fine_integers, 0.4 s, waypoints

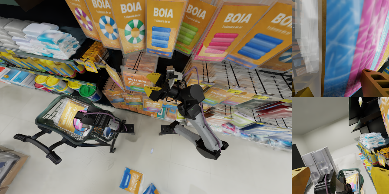R 137 5 1400, 21 93 31, 93 -9 -36, 87. L 101 571 878, 29 62 -73, -8 77 63, 49. Camera -90 7 1731, 43 2 -90, 3 -100 -1
13686,478,139989,-11986,-6297,-12014,8685,10145,57138,87811,328,26672,9668,4944

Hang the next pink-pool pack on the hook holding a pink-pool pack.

13689,451,140004,-11986,-6298,-12014,8775,11118,56163,91053,-640,26038,11661,2527
